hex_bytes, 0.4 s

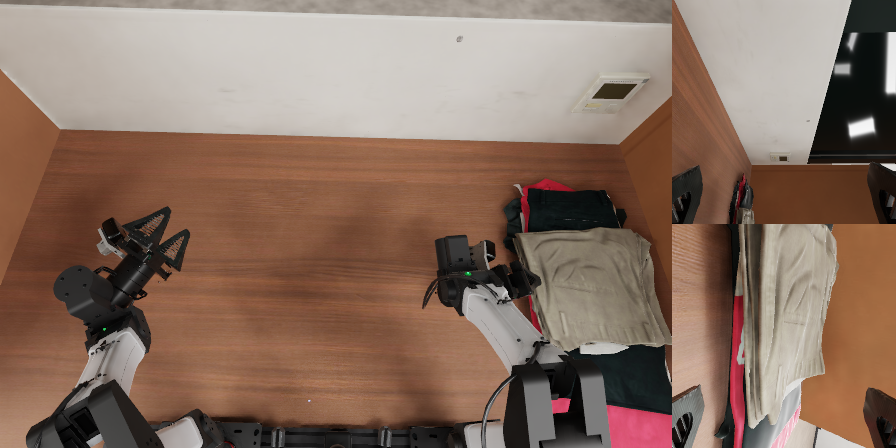R 383 784 224, 88 45 17, 44 -89 8, 90. L -289 669 306, 51 1 86, -1 -100 2, 91. Camera 904, 1 91 42, 100 -2 0

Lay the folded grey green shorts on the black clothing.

80680A7FB7FF7F57F6000800800800800800800001
